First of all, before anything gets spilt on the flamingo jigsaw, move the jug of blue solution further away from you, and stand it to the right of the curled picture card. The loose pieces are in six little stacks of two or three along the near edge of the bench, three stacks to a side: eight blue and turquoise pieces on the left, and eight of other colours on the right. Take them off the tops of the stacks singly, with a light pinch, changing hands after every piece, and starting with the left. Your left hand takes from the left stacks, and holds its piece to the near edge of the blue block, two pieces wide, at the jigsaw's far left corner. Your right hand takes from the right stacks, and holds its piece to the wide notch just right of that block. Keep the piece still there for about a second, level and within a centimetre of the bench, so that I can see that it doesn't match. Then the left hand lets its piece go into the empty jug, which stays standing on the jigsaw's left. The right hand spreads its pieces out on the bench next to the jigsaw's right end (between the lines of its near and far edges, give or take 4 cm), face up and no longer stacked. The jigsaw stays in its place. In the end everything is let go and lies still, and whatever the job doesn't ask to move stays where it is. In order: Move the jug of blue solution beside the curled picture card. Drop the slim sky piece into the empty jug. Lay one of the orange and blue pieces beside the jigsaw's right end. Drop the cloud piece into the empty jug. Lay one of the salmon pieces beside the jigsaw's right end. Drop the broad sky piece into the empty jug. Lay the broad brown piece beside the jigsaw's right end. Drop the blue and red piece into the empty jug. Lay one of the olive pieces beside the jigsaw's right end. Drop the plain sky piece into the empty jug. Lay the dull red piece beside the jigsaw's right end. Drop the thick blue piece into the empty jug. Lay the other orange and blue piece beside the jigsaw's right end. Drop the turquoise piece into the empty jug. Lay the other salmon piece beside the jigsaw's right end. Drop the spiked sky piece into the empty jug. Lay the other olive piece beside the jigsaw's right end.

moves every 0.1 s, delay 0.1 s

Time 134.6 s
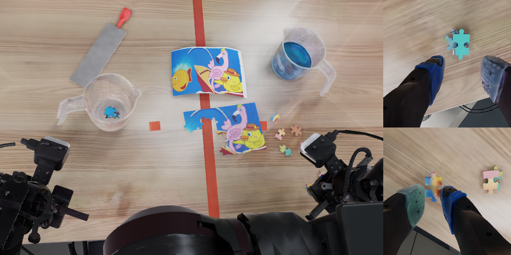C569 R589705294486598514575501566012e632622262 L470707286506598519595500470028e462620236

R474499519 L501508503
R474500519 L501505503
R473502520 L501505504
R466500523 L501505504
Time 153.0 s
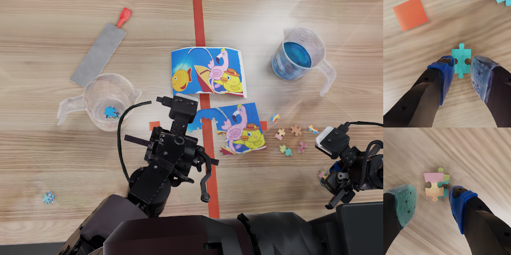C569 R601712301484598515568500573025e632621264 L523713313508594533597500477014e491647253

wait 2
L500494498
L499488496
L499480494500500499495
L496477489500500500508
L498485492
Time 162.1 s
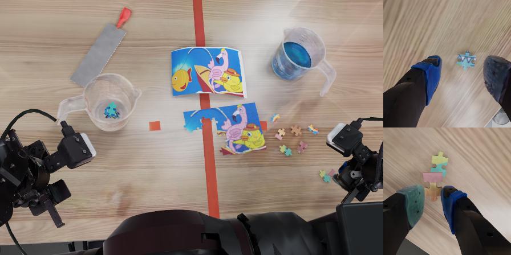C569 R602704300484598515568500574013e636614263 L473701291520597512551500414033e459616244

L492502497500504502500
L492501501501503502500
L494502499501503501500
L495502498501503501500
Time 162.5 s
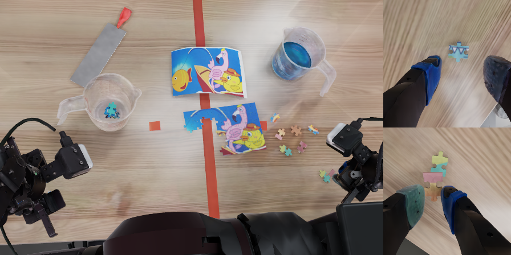C569 R602704300484598515568500574013e636614263 L472703288520598509547499412033e458614246

L496502498500503501500
L497501499
L498500501e498496505
L499499503e498496505
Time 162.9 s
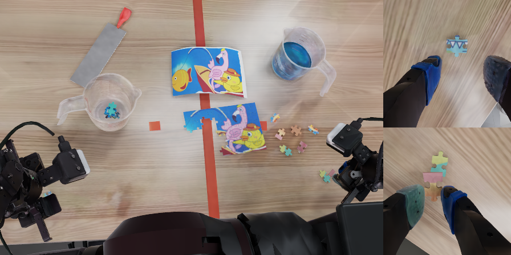C569 R602704300484598515568500573013e636614263 L471704287520598508544499410033e458614246

L496497505
L496497506
L497498504
L499499502
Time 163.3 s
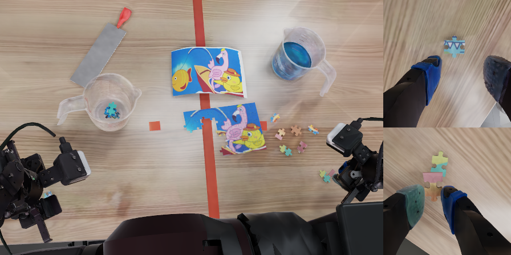C569 R602704300484598515568500573013e636614263 L471704287519598508543499410033e457613247

L499499502
hold
hold
hold
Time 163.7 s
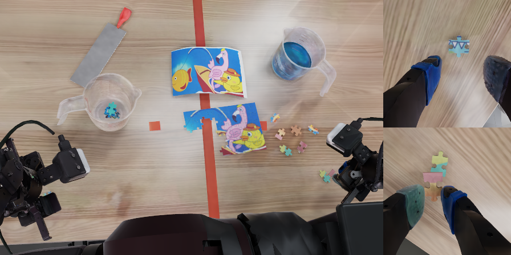C569 R602704300484598515568500573013e636614263 L470704288519598509543500410033e457613247

hold
R489501504 L499505499
R479501509 L499511499
R466501514 L499514499
R460500519 L503515500
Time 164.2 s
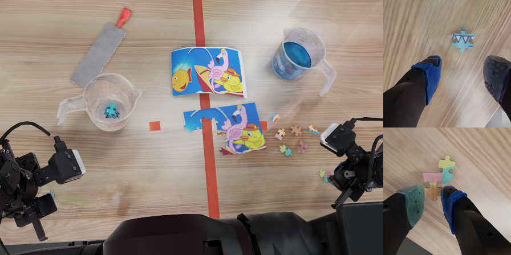C569 R599705300486598513569501573013e634617264 L468706287518598509544500410033e458614247

R468500516 L502511500
R467500516 L502508500
R468501516 L502507500e500502508
R460500519 L502508500e500501509
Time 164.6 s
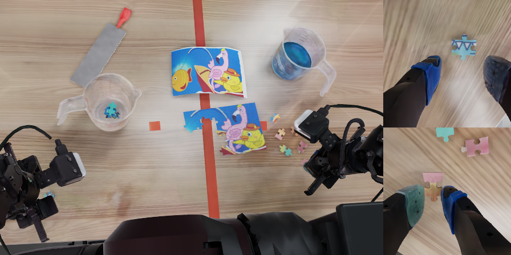C569 R587705306485598514569501573013e629625267 L469710287518598509544500410033e459618248

R471500513 L502504501
R471500513 L501503503
R470502514 L502504502
R461501517 L502505500
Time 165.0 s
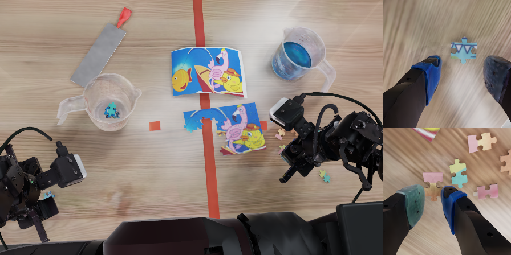C569 R577705311485598514569501573013e622631272 L469712287518598509544500410033e459618250

R469499514 L502503500
R470499514 L502502500
R468501515 L502501500
R461500517 L502501500e498497506
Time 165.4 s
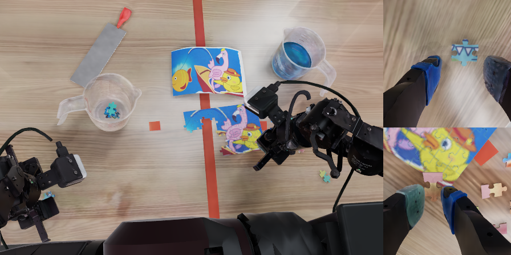C569 R566706316484598514569501572013e613635276 L469713287518598509544500410033e459619251

R470499513 L502501500e498496507
R472499513
R473500513
R470499513
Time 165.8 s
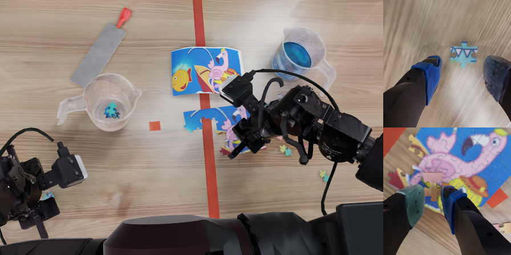C569 R555707321484598514569501572013e604638281 L469713287518598509543500410033e459618252

R478498509
R484502508
R486505507
R486505506
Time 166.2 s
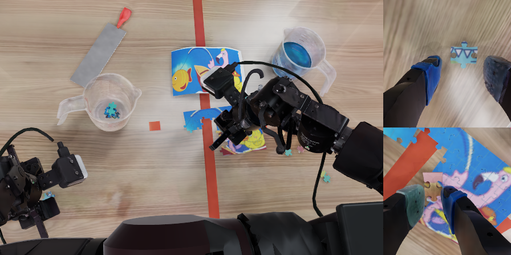C569 R548708324484598514569501572013e596638284 L469713287519598509543500410033e459618252

R486503505
R490502505
R493503504
R495505504
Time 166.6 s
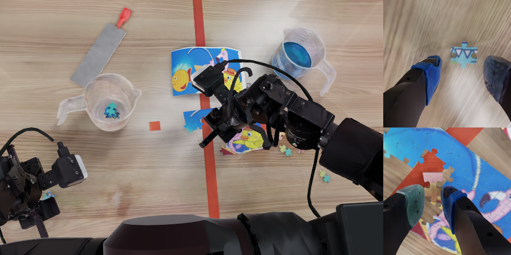C569 R544709325484598514569502572013e592639285 L469713287519598509543500410033e459618252

R496506503
R496506502
R496503502
R497500501
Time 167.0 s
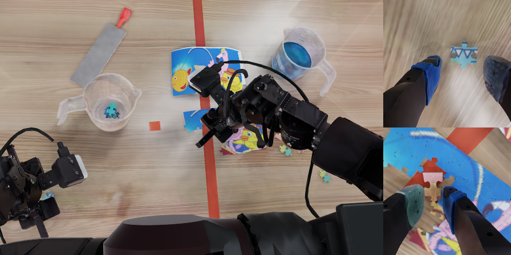C569 R544712326484598514569502572013e589639286 L469713287519598509543500410033e459618252

R498499502
R498499502
R498499502
R498499502
hold
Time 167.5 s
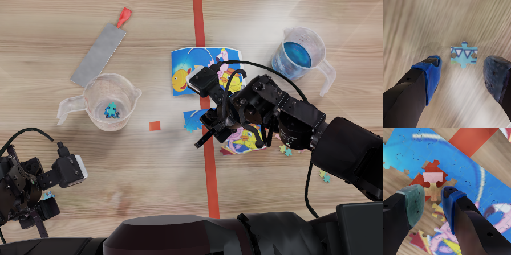C569 R543712326484598514569501572013e589639286 L469713287519598509543500410033e459618252

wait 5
R505491501500503500500
R510483501501505500500
R523485504502509502500
R535491505503512502500
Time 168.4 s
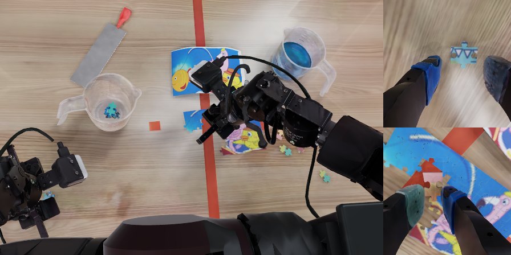C569 R544707328483597517571499571013e592638286 L469713287519598509543500410033e459618252

R544499503502514501500
R544502502502513501500
R537502501502511501500
R538503501502512501500
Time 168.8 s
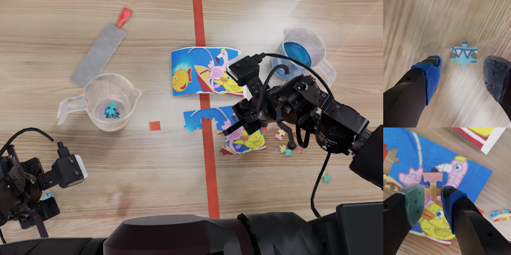C569 R558705330484596524581498558013e603638281 L469713287519598509543500410033e459618252

R539502502502513502500
R541502502502513501500
R541502502502513501500
R541502501502513502500
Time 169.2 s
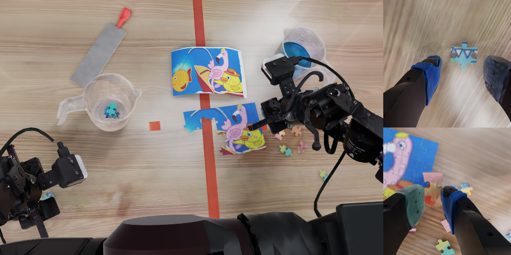C569 R572705332486594531590499544013e611637277 L469713287519598509543500410033e459618252

R536502501501511501500
R535504501500508500500 L500500500500500500495
R535505502500506500500 L500500500500500500495
R531511501500504499500 L501500500500500500495
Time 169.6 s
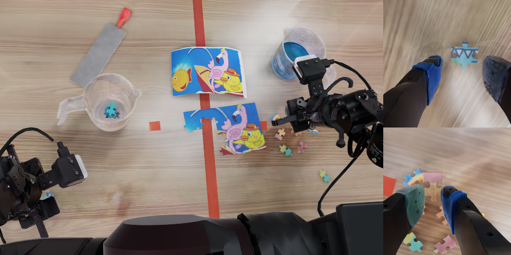C569 R584706333487593535594501533013e616635273 L469713288518598509544500410030e459618252

R524516500 L501500500500500500495
R512515498 L501500500500500499495
R505512498 L501500500500500499495
R500506498499500501509 L500500500500500500495
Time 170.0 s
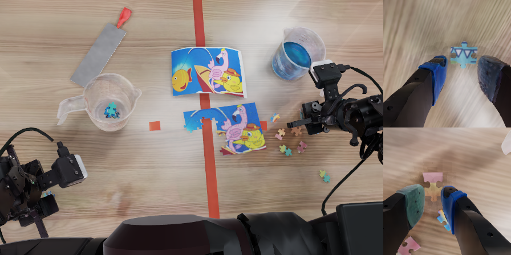C569 R592711334489593536595499531013e617635272 L469713288519598509544500410023e459618252

R500502499499500501509 L500500500500500500495
R500501499500500500506
hold
hold
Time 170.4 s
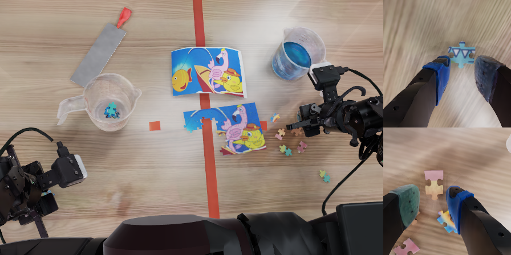C569 R592712333488593535595500531021e617635272 L469713288519598509544500410019e459618252

hold
R501490498
R501480497499499500500
R507480485498494499506
R514486473497490497506
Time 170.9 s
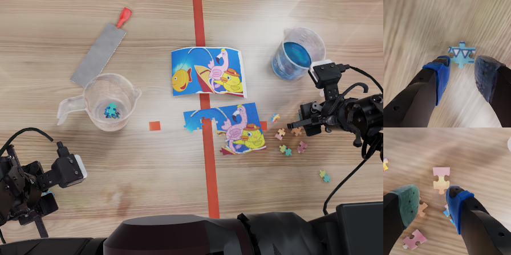C569 R591708332488593534595501532021e618634272 L469713288519598509544500410019e459618252

R513495475496493497500
R513499472496493497500 L499495500
R512499467496490497500 L498491499
R514500463495489497500 L499489499
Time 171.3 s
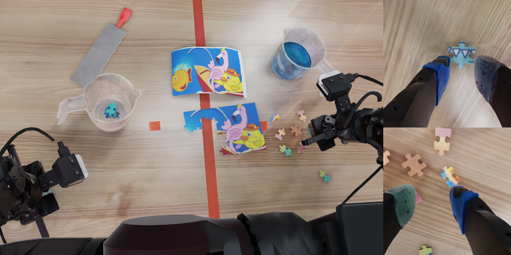C569 R595704323487595530590499543026e626628267 L470712288520598509544500410019e459617252

R514501466495491497500 L495486499500500501495
R512501471496492497500 L495485498500500501495
R510500476496493498500 L495486497500500501495
R508500480497495498500 L496488496499500500508
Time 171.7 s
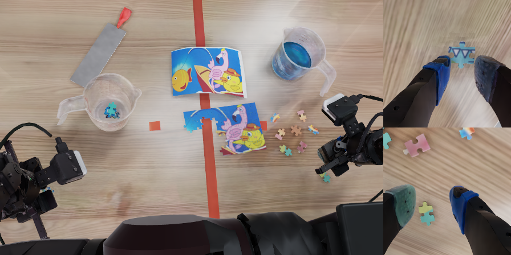C569 R598704312486596523584499554026e631623263 L469707288520598510543500410019e457613251

R506500487498497498500 L497492497
R504501488498497499500 L497497499
R504500490499497499500
R504500489499497499500
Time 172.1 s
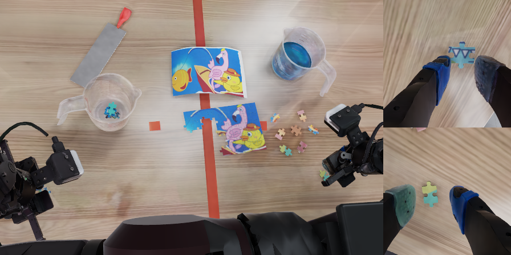C569 R600704307486597520582500557026e633621262 L468705287520598509543500410019e456611250

R504500490498497499500
R504500490498497499500
R504500491499497499500
R503500492
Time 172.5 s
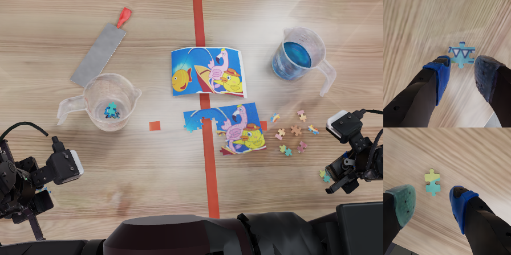C569 R601704304487597518580500560026e634619261 L468705287520598509543500410019e456611250

R502500494
R501500497
R501501498
R501501498
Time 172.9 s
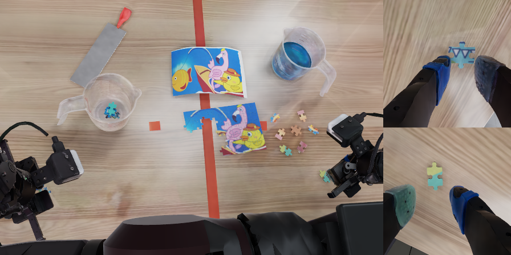C569 R601704303487597518579500561026e634618261 L468705287520598509543500410019e456611250

hold
hold
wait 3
R500505499 L510500505
R500511499 L520500510
